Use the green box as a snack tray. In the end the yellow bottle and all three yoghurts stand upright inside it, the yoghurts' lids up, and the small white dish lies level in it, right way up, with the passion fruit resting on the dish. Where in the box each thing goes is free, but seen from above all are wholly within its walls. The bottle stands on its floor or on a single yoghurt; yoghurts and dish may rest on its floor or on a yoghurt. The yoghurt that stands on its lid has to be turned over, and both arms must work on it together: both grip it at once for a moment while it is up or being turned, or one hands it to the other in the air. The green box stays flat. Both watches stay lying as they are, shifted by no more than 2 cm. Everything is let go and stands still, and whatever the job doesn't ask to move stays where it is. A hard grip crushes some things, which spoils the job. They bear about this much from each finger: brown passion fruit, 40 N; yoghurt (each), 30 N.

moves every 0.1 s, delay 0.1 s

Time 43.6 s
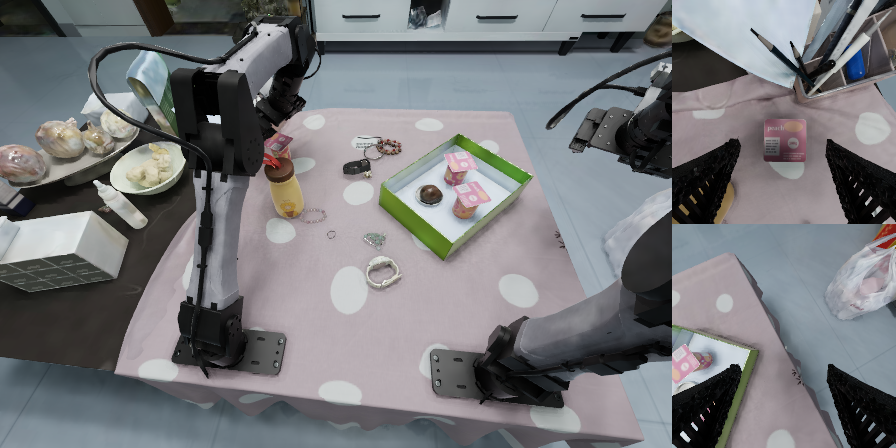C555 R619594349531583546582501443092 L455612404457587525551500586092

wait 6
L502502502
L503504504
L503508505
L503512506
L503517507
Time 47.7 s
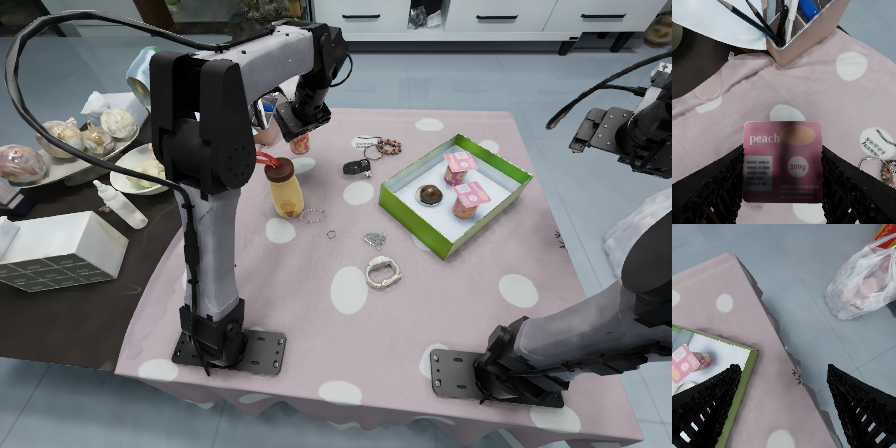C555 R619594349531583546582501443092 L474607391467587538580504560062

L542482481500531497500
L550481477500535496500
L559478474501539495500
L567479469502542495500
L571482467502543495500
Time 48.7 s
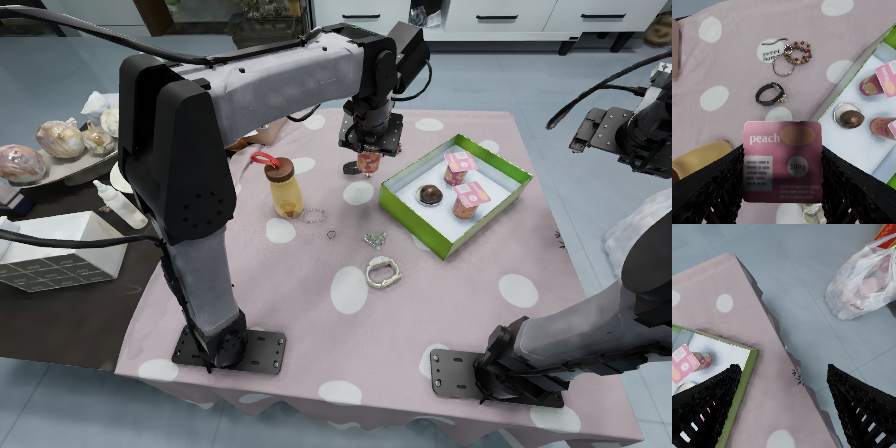C555 R619594349531583546582501443092 L517600365509589545595506469062

L583499457500540493500
L580502461499536493500
L578506465499533494500
L563506475499525493500
L549504483499520493500
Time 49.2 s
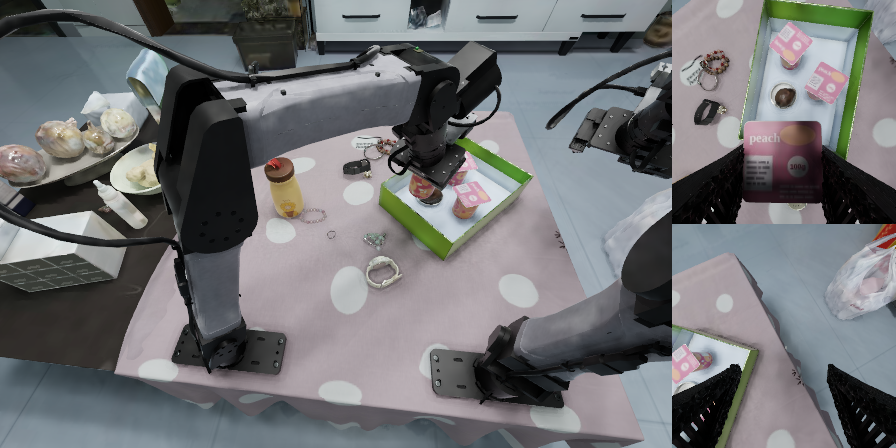C555 R619594349531583546582501443092 L543601348528589535571505430062

L533499492499512493500
L526495499499507493500
L522495501499505493500
L520496501499504493500
L519498500499503494500
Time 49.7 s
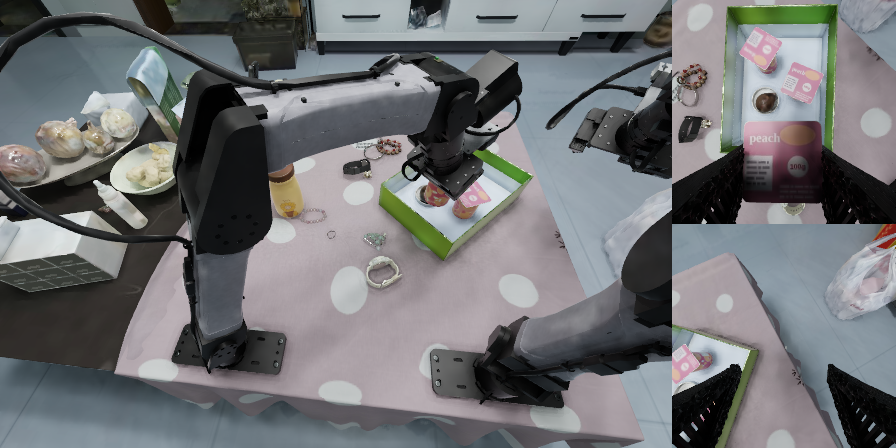C555 R619594349531583546582501443092 L549602344532589532563505422062

L519498500498503494500
L517498501499502494500
L512498501499502495500
L506498500
L503499500
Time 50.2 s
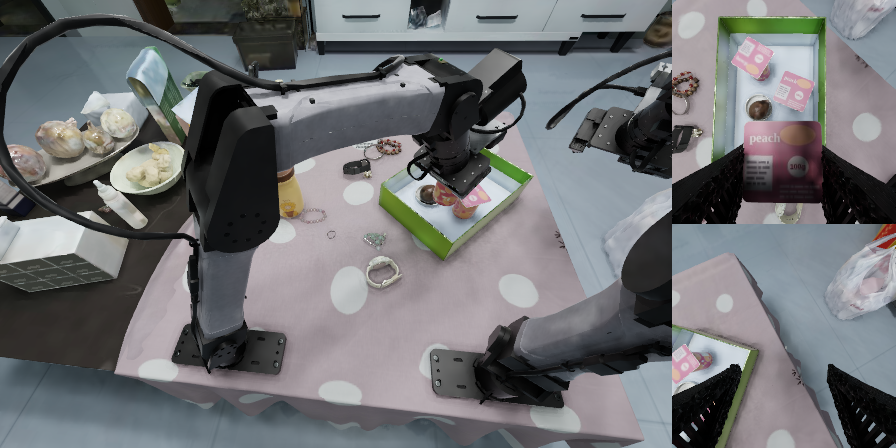C555 R619594349531583546582501443092 L553602345537588530561501421062

hold
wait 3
L499505500
L500510501
L500523501
L499538501
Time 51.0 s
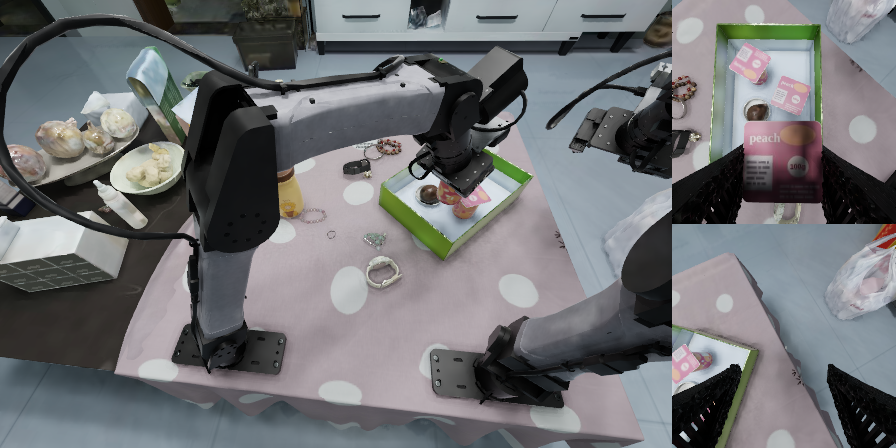C555 R619594349531583546582501443092 L555602345540587530560500420062

L498552500499499503500
L499554500
L500545501
L499535501
L498524501
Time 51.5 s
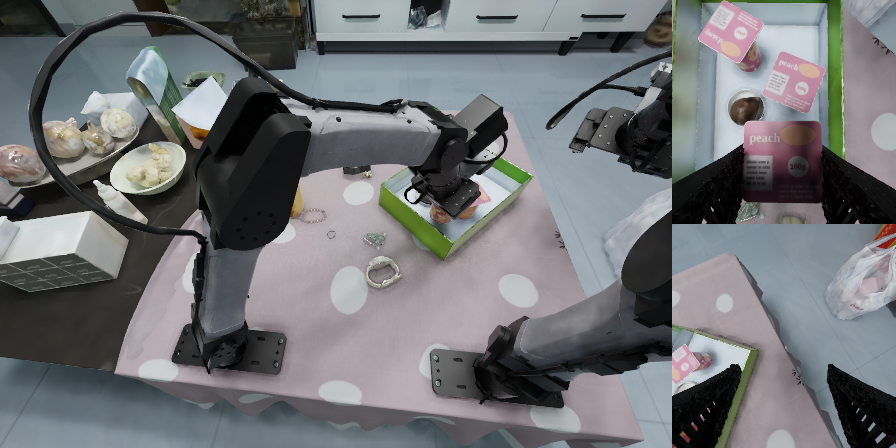C555 R619594349531583546582501443092 L555618345538588528560500420062

L496519500
L495515500
L494512499
L494510499
L493510498
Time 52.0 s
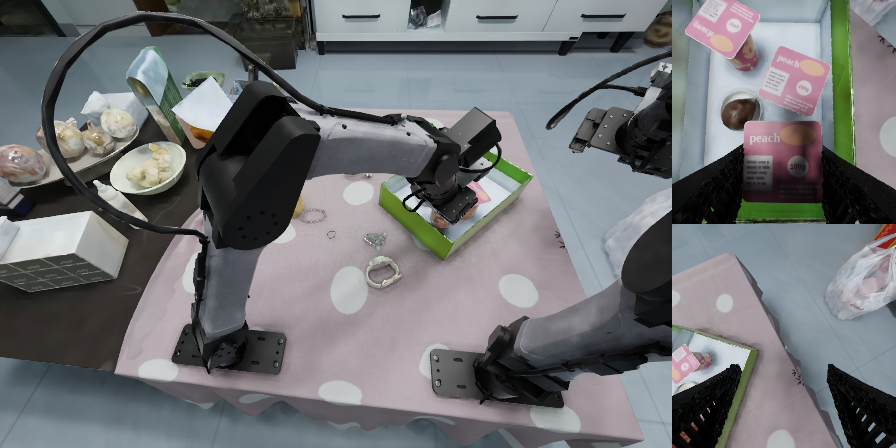C555 R619594349531583546582501443092 L556622345540587530560499420062

L492511498499499503500
L492509498499499503500
L495509499
L497511499
L498509500500499501515
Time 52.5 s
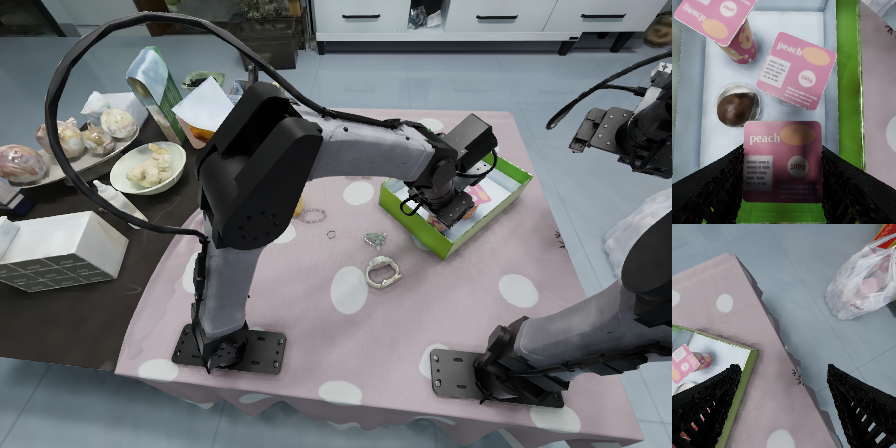C555 R619594349531583546582501443092 L554624344539588529560499420062

L500506501500499500515
L500503501501499500509
L498504500
L496499500
L495492500
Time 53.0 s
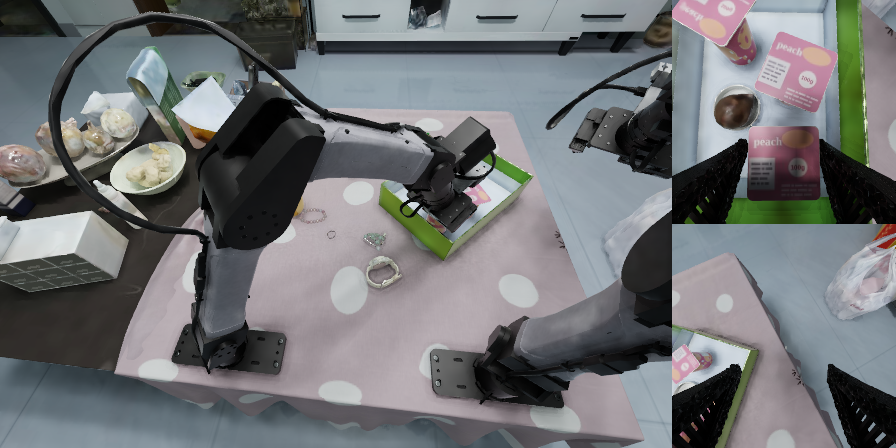C555 R619594349531583546582501443092 L555625345540587529560499420075

R493501500501497500500 L494472500
R486501500501495500500 L493453499
R466502501503488500500 L477438497500495501500
R447503500505482501500 L460432493501492500500
R425500502509474501500 L435438487501487501500
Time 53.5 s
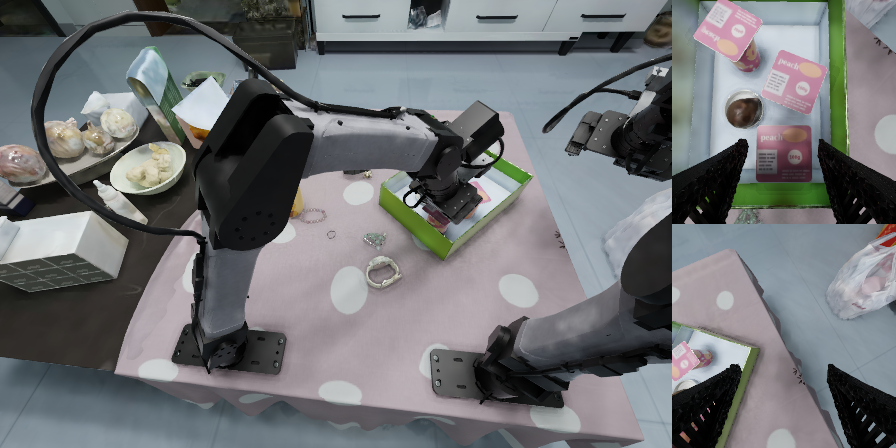C555 R615596348529584547584501445092 L554617344539587529561500420075

R416496505512470501500 L419448486501483500500
R412497506512468501500 L410463486500481502506
R412499506512467502500 L410470486500480503506
R413501506512467502500 L413471486500480502506
R413502504512468502500 L413470485500480502500
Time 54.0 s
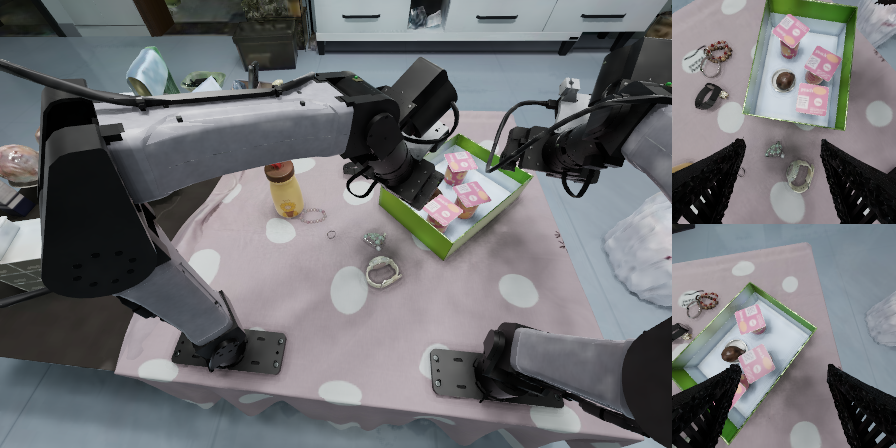C555 R583597349507578562598507480092 L527598340536585539574500432082

R413500504512468502500 L411470484500480502500
R413499504512468503500 L411472483500481502500
R414498504513469503500 L410476481499481503500
R414499503513469503500 L410478479498481503500
R414498502513469504500 L411479477497482504506
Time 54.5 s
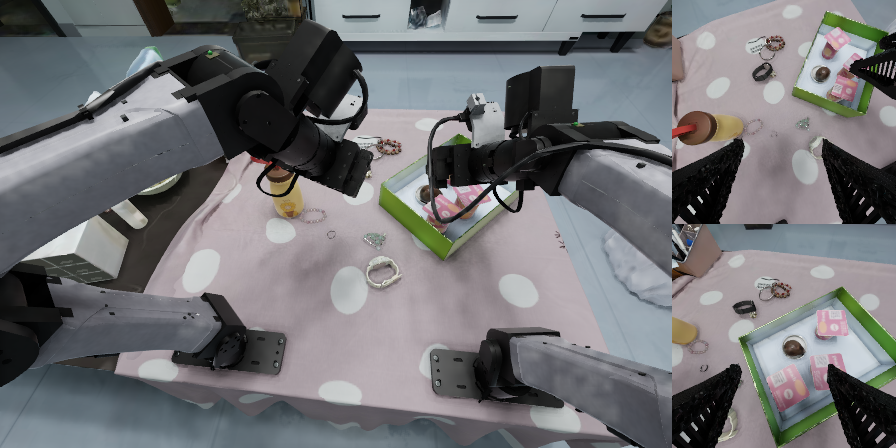C555 R548599350477571567597510522092 L496584337529582550587499452084

R415498503513470504500 L412481475497483504506
R415502503512469504500 L422482473496487504505
R414504502512469504500 L432480472497490502500
R414503501513469504500 L454482475497496501500
R413498501514468504500 L471486477498500500500
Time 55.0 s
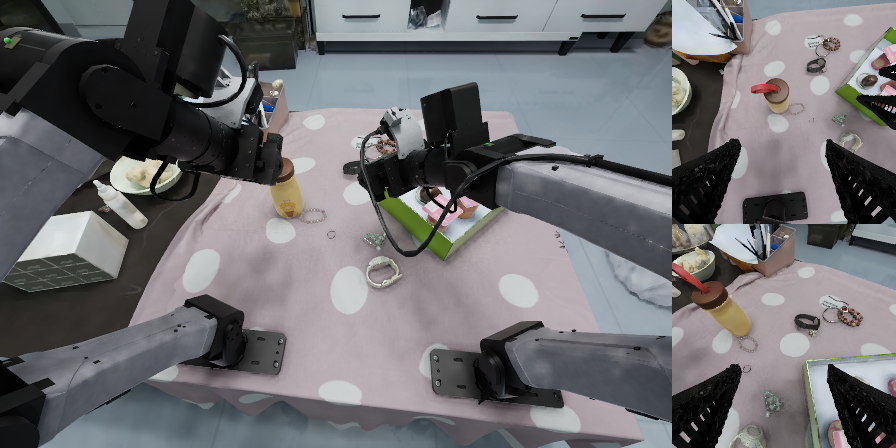C555 R514601351450563559581509559092 L463576334511582557598501479091

R418492502514470505500 L490492480497505500500
R422484504515471506500 L498494483498506499500
R439479504514477507500 L501493486499505499500
R454481502512482506500 L501493488500503499500
R473484499509488505500 L501492488
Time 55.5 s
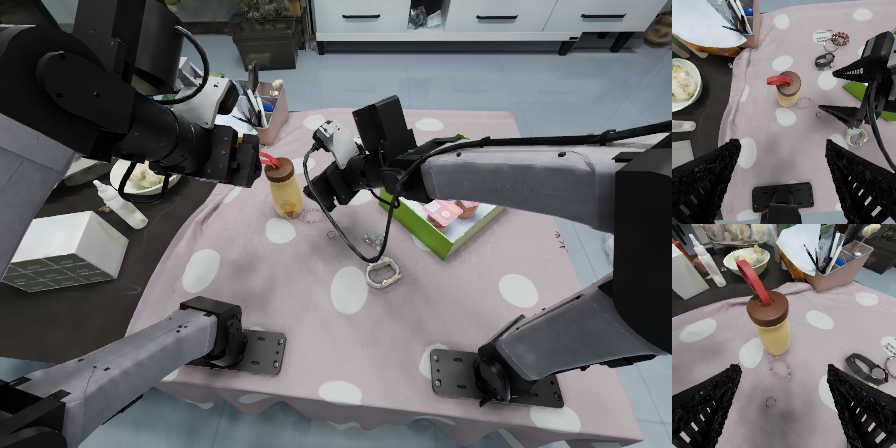C555 R486605352431557545556504582092 L458575331511583554598501479091

R483486499507492504500 L500492489
R488488498505494503500 L500493490
R489489497504494503500 L500496493
R489490497504495503500 L501499496
R490490497504495503500
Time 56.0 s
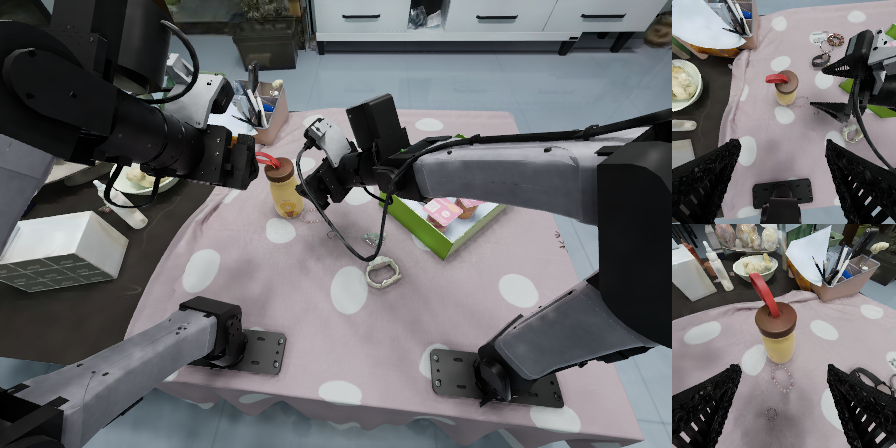C555 R484603352429555544554503584092 L458573328512583555597500477091

R491492498503496502500
R494494499502497501500
R497497500
hold
R500503499
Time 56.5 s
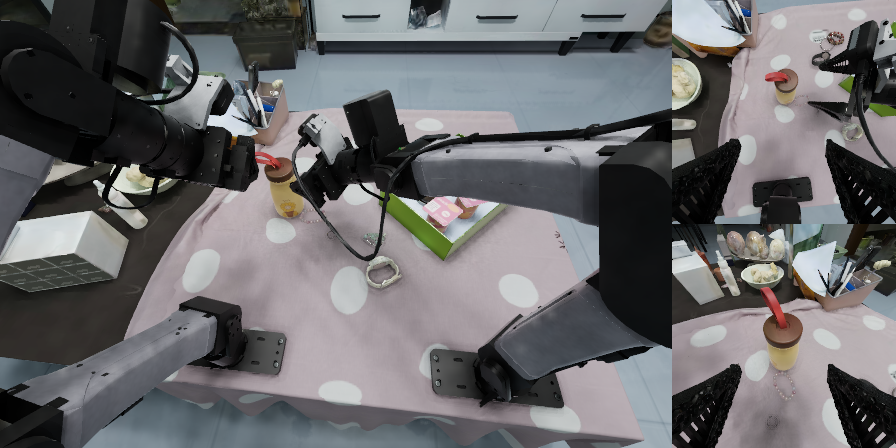C555 R481601352426551542550501587092 L458573328512583554597500477091

R501502499
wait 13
R496505502
R491508505
R479517511
R469522520
R465518525503502502500
R467511528504503503500
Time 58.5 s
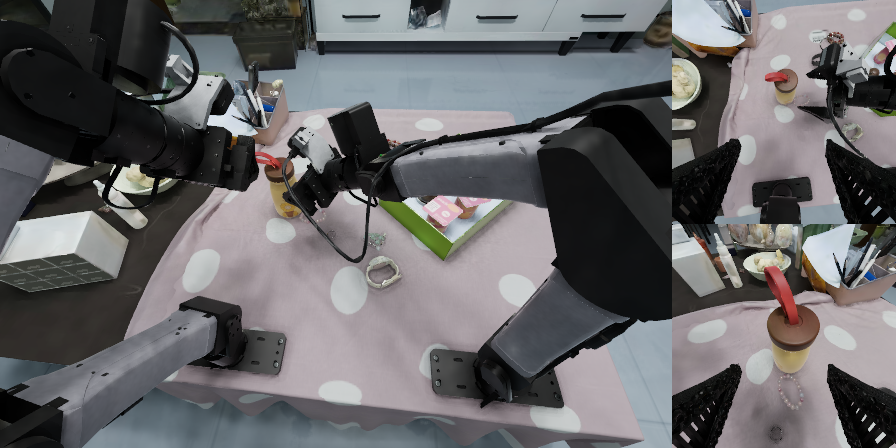C555 R475609352426555537547503588092 L458573328512583554597500477091

R474503526505504504500
R478498524505505504500
R485496520504505504500
R488497517503505503500
R492496514502504503495
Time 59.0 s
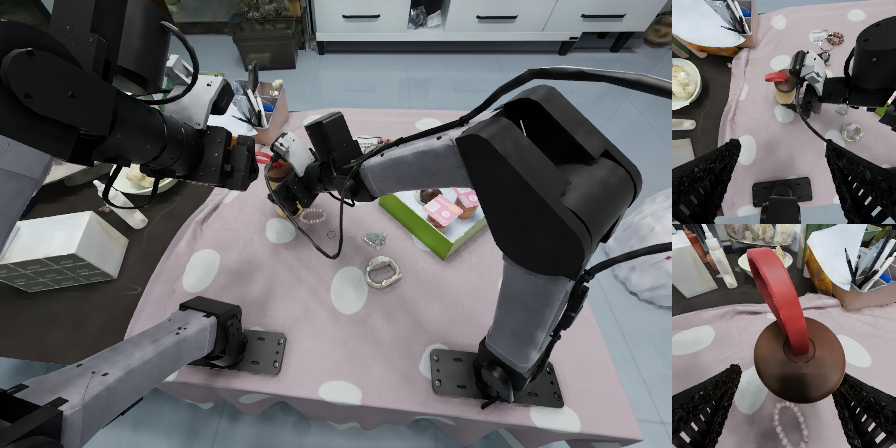C555 R466614358425554538546501589092 L458573328512583555597500477091

R494496512502504503495
R496496510502504503500
R497496510502504502500
R497497510501504502495
R497498509501504502495
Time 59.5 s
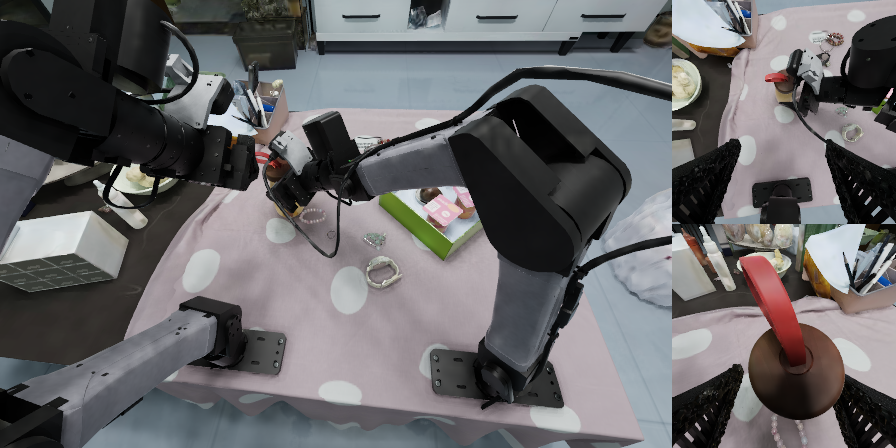C555 R465614359425553539547501588085 L458573328513583555597500477091

R497498508501503502493
R498498505501502501493
R499497503501501501493
R499497502501501500493
R500499501500500500493
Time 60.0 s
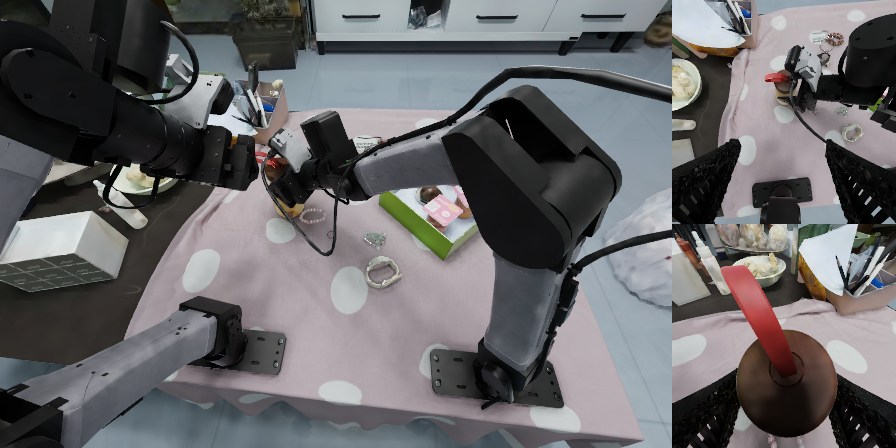C555 R464614361425552542550501587074 L458573328513583555597500477091

R500500500500500500493
R500501499499500500493
R501501499499500500493
R501502499499500500493
R500502499500499499493
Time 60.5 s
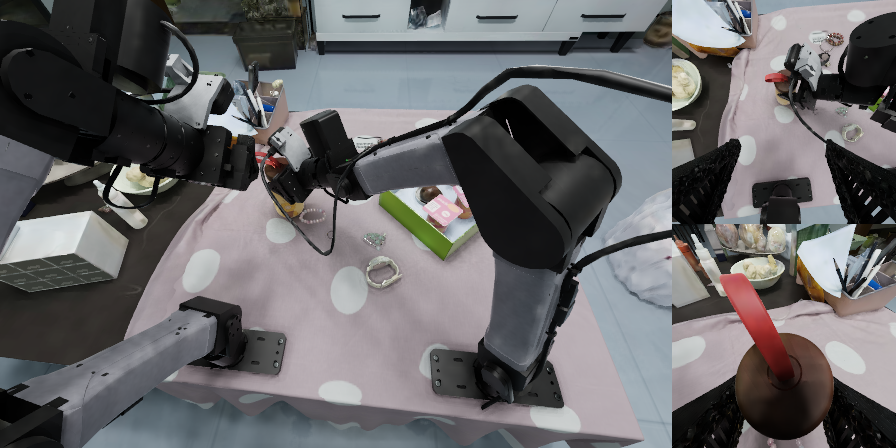C555 R464613361426551543550501586062 L458573328513583555597500477091

R501502499500499499493
R501501499500499499495
R501502499500500499495
R500494499500500500506
R501487499
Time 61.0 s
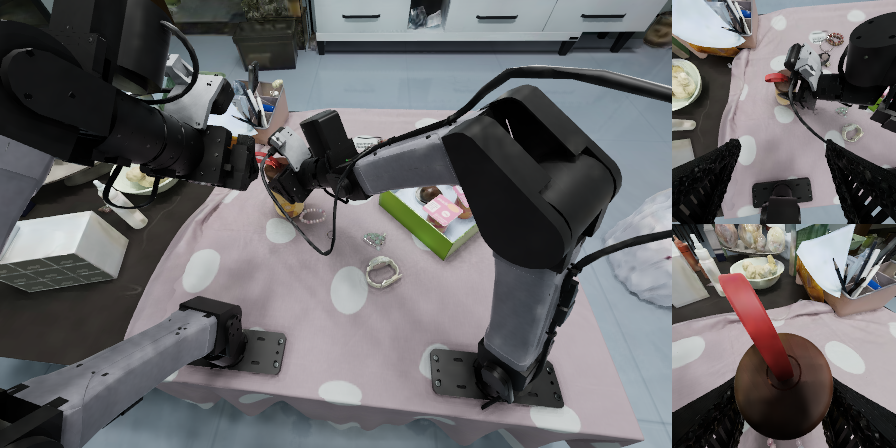C555 R464613361426551543550501586061 L458573328513583555597500477091

R504467499
R507448499
R528439500501506500500
R547430502504512503500
R568431506506518504500
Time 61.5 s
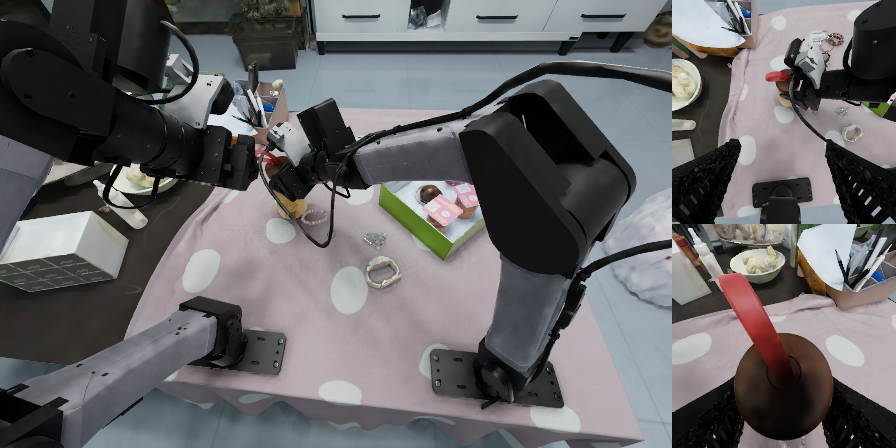C555 R467609360429557540551504586061 L458573328513583555597500477091

R583443509507523504500
R591463506504526502500
R590474503502528501500
R589477502502528502500
R588475503503529502500
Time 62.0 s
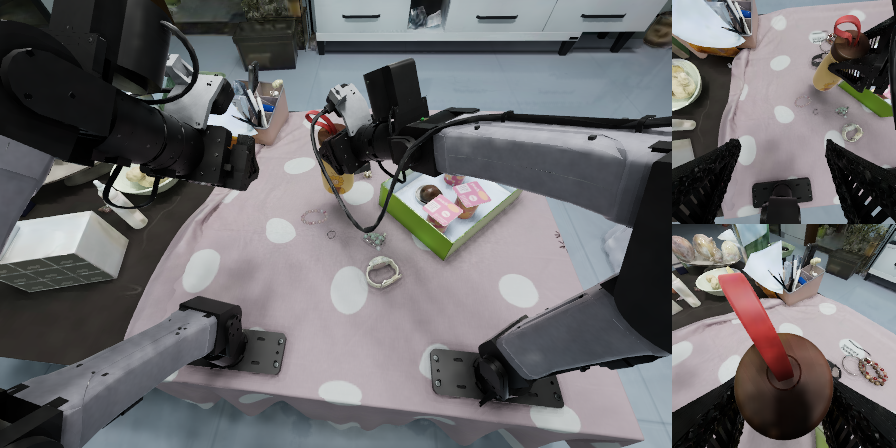C555 R498594363444555561574501567061 L458573328513583555597500477091

R589475503504528502500
R589478503505527502500
R589483501505525502500
R588487500504524501500
R586488499504522501500
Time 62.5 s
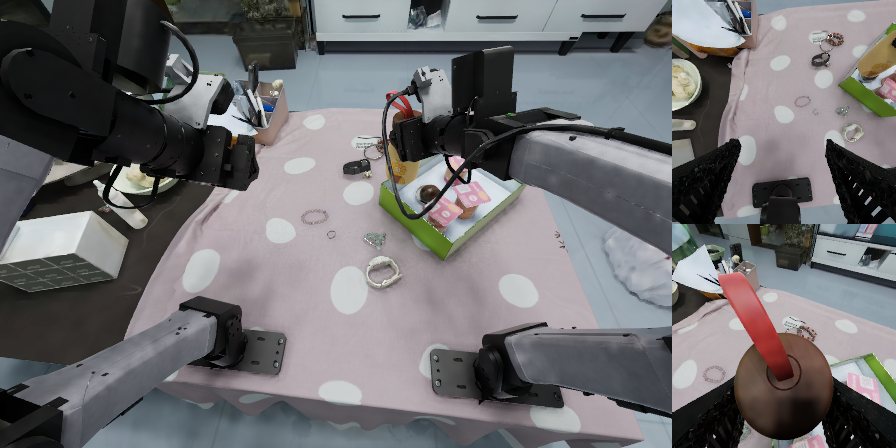C555 R534590366469555578593501536061 L458573328513583555597500477091

R583488499505520501500
R582489498506519500500
R578490498506516500500
R569490498507512499500
R562491501507510499500
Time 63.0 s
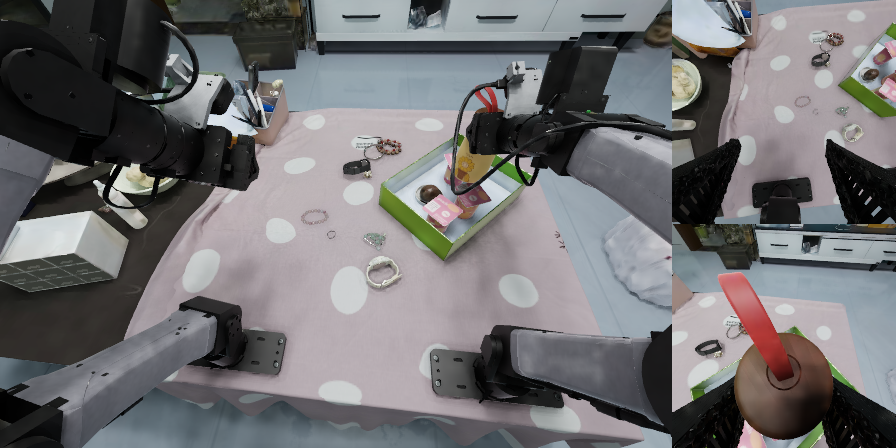C555 R576591366500557582600502498061 L458573328513583555597500477091

R543491504506505498500
R528487507508502497500
R512478509510498497500
R503472510511496496500
R500471510511496496500
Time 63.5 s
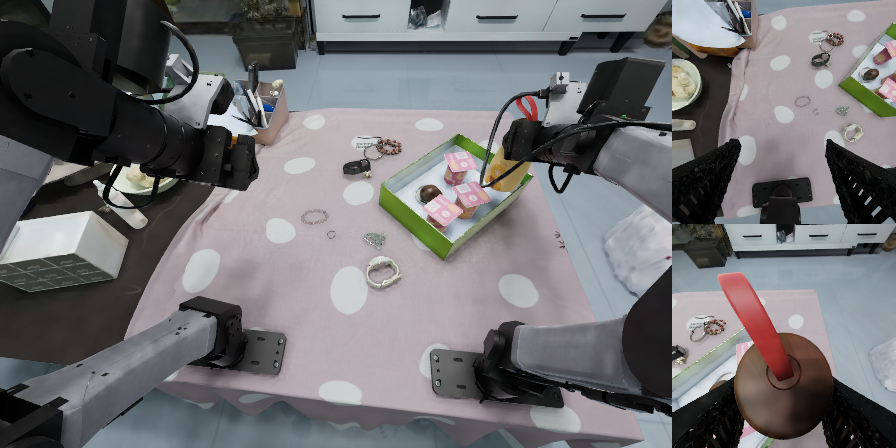C555 R588596365507560580599503488061 L458573328513583555597500477091

R501472510511496496500
R501472510511496496500
R501472510511496496500
R501474508510497496500
R502477506508498497500
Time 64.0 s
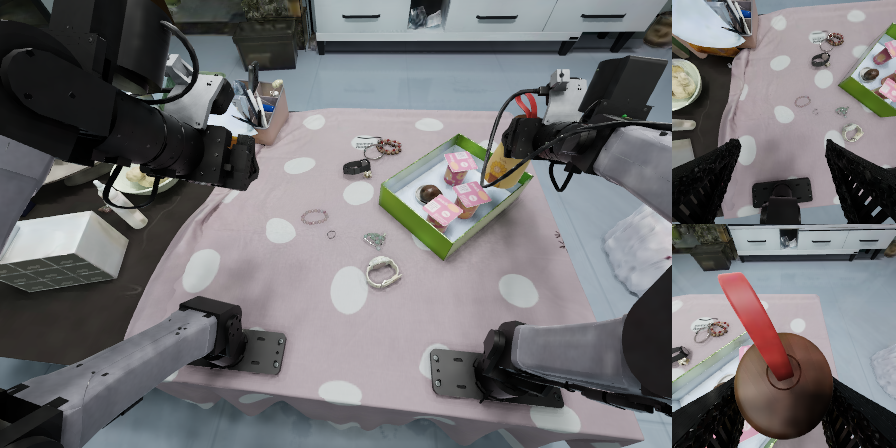C555 R588594366506557582600503491061 L458573328513583555597500477091

R501483503506499498500
R501488501504500498500
R500493499
R499496498
R499498498
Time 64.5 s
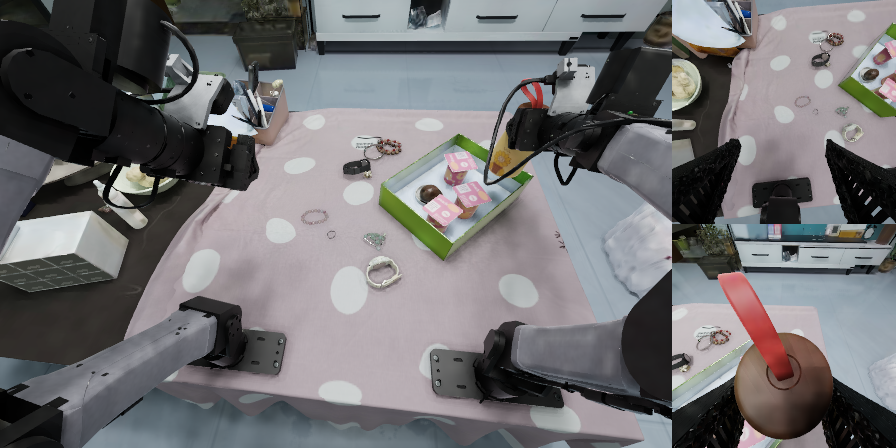C555 R588589368506552585600501493061 L458573328513583555597500477091

hold
R500503499
R500504499
R501504499
R501504499
R501504499
R501504499
R501504499
R501504499
R501504499
R501503499
R501504499
R500508499
R500513499
R500526500
R501538500
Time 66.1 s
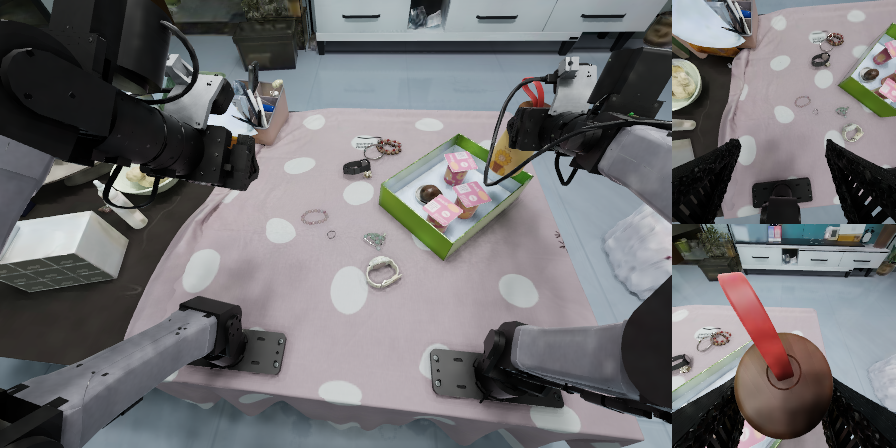C555 R588590367506551586600501493061 L458573328513583555597500477091

R501546503
R503550505
R503542506
R502531504
R502519503
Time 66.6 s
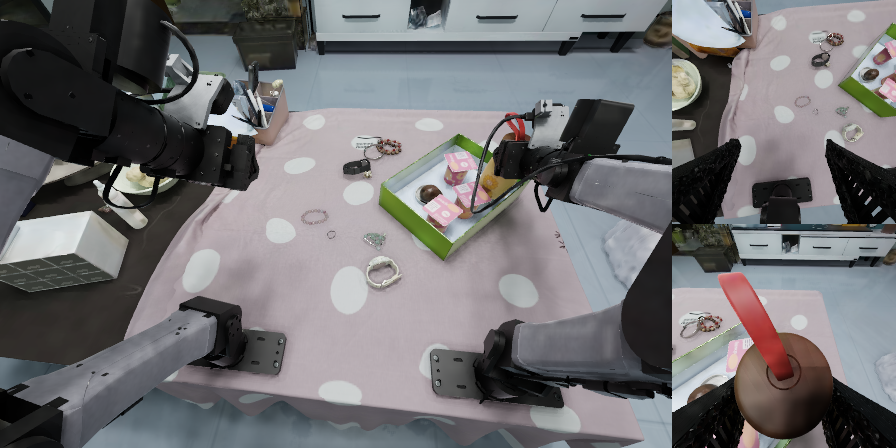C555 R588607366506554584600501492061 L458573328513583555597500477091

R501514502
R501512502
R500512501
R500511501
R500511500
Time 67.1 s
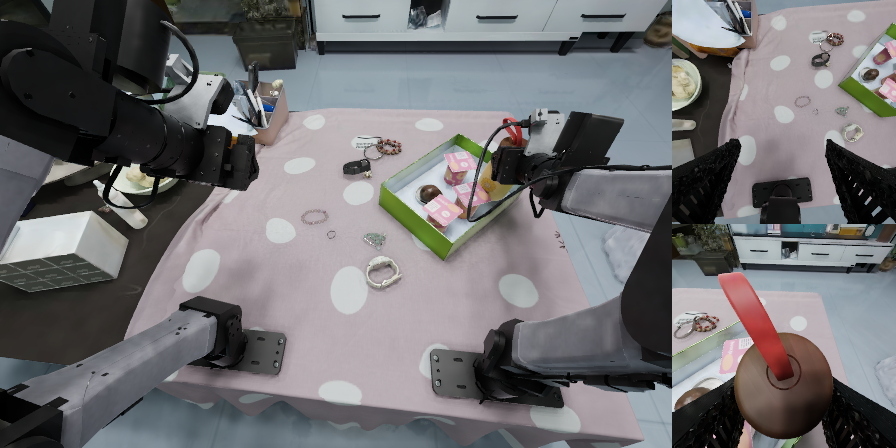C555 R589608367507550586600500492061 L458573328513583555597500477091

R500513499498500502500
R500513499497500502500
R499514498497500502500
R499512498
R500510499
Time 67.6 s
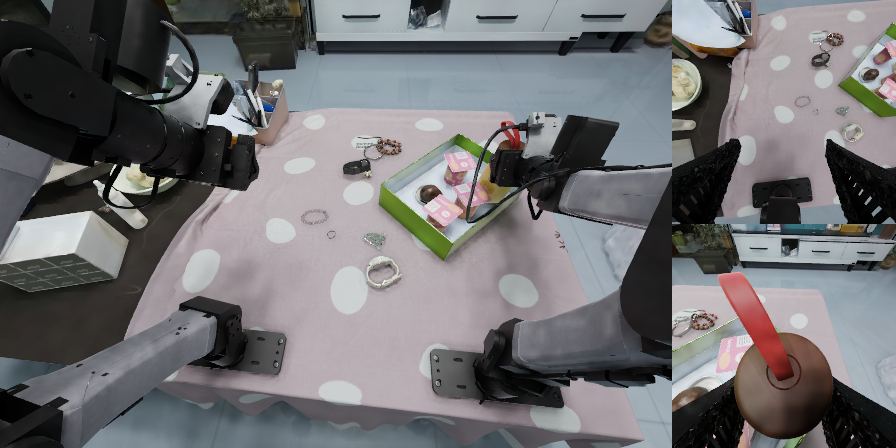C555 R589611367506552585600500492061 L458573328513583555597500477091

R500508500
R500505501500500500522
R500506499500500501522
R500509497498500501513
R498514495495500503500
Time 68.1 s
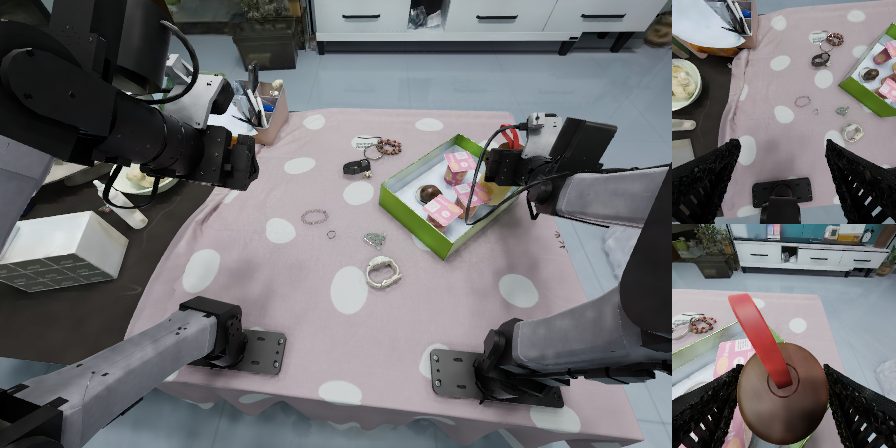C555 R589610369507547588600499492082 L458573328513583555597500477091

R496513488493500503500
R496509482493500503500
R495495467493500503500
R493479454493500503500
R494469439494505503500
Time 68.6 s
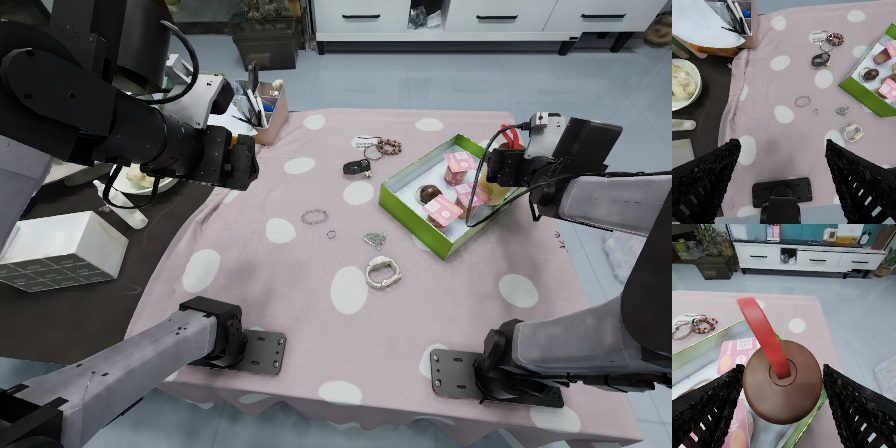C555 R589606365509546588600498491082 L458573328513583555597500477091

R492473428493509504500
R492493423489517506509
R496510423486524509509
R500524438485523510506
R502531451484520510500
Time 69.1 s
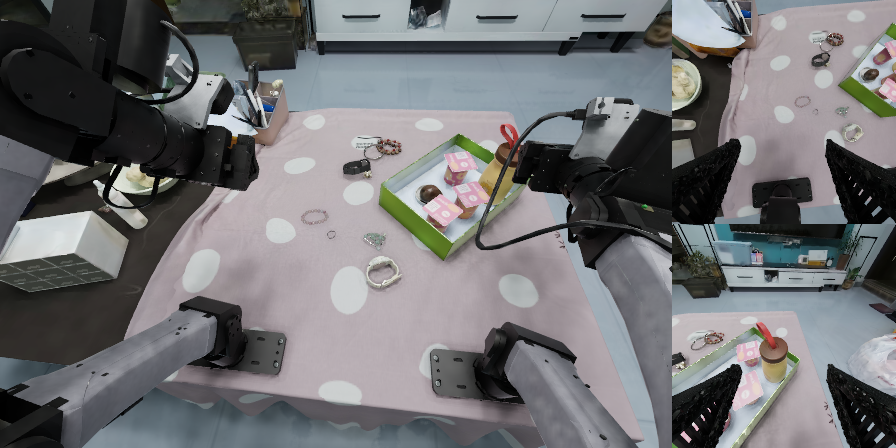C555 R589585342524538589597497475091 L458573328513583555597500477091

R502533468485513509500
R501532479486509507500
R499526485489505506500
R498521488491503505500
R498519490492502504500
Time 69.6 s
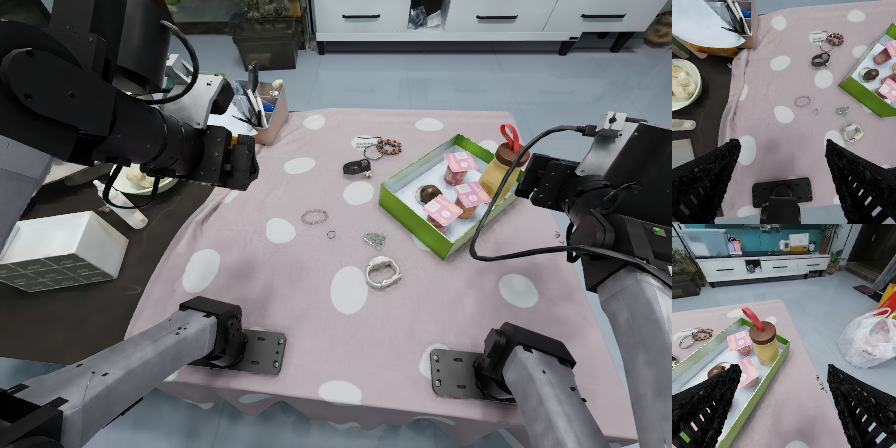C555 R590588334533544583593500463092 L458573328513583555597500477091

R498518490493502504500
R498515492494502503500
R498513494495501502500
R498508496497500502500
R498504498
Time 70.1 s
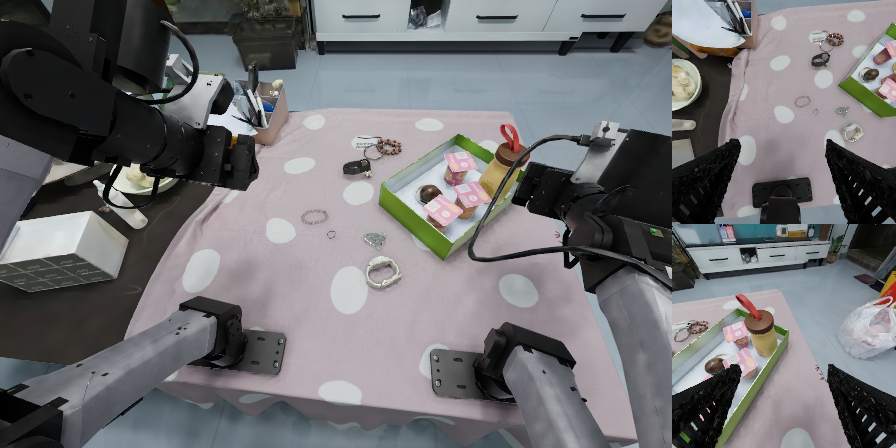C555 R589592332533550580592500461092 L458573328513583555597500477091

hold
hold
hold
R500498501
R500498501
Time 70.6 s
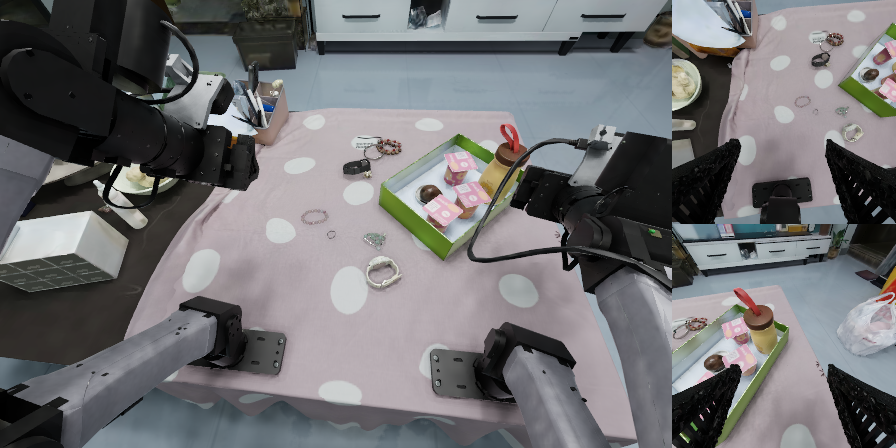C555 R589593332533552579592501461092 L458573328513583555597500477091

R500498501
R500498501
R500498501
R499498501
R499498501
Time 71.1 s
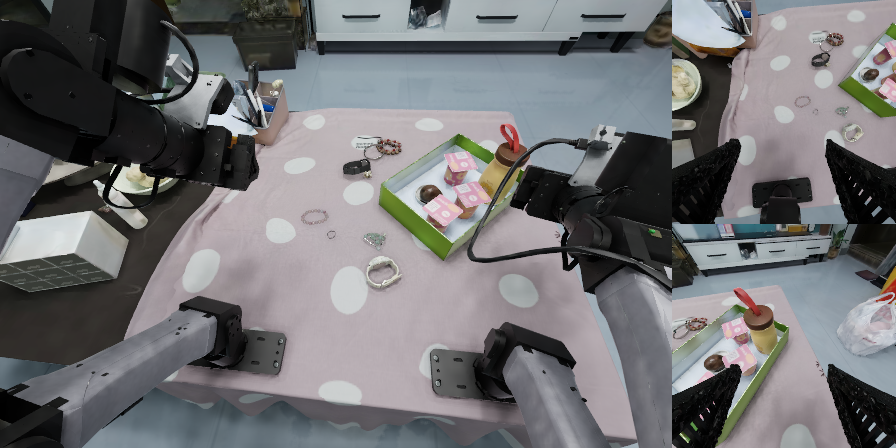C555 R589593332533552579592501461092 L458573328513583555597500477091

R499498501
R500498501
R499498501
R499498501
R499498501
